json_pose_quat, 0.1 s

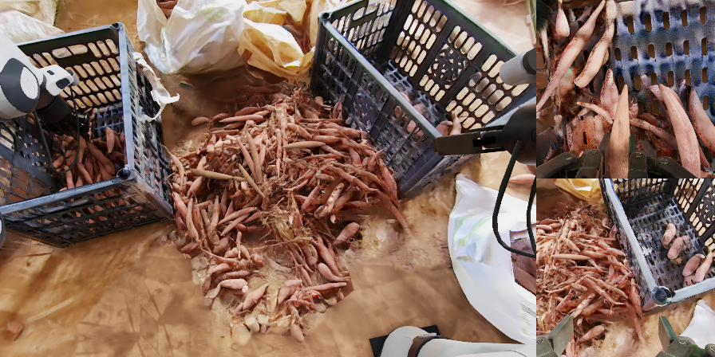R 349 -360 390, 48 2 -87, 0 -100 -2, 88. L 727 465 85, 0 0 -100, -5 -100 0, 21. Camera 153 -17 801, 42 -5 -91, -18 -98 -3
{"right": {"position": [0.349, -0.360, 0.390], "rotation": [0.012, -0.968, 0.002, -0.250], "gripper": 0.088}, "left": {"position": [0.727, 0.465, 0.085], "rotation": [0.000, 1.000, -0.024, -0.001], "gripper": 0.021}}

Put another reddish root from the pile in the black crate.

{"left": {"position": [0.728, 0.465, 0.085], "gripper": 0.000}}
